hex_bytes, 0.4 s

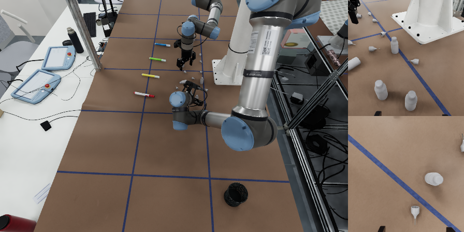R 83 946 1086, 0 100 0, 80 0 60, 88. L 126 952 800, 37 71 60, 84 1 -54, 87. Camera 1006, 0 82 57, 100 0 0

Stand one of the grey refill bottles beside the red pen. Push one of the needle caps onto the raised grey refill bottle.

8288148D880C7FB7D78B88067FF8F07F68027FB773
